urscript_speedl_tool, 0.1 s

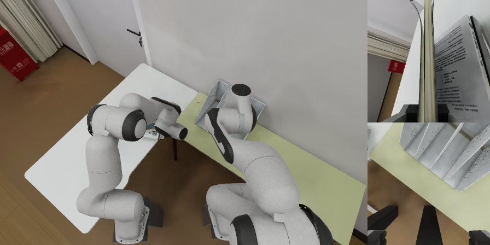R 190 862 446, -2 100 -1, 100 2 2, 78. L -201 1127 623, -64 52 56, 58 81 -9, 16. Camera 1244, -2 88 48, 100 2 0

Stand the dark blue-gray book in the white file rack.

speedl(in_tool([0.000, 0.000, 0.000, 0.00, 0.00, 0.00]), a=5) # right
rq_move(0) # right
speedl(in_tool([0.000, 0.003, -0.007, -0.01, -0.03, -0.04]), a=5) # left
rq_move(255) # left
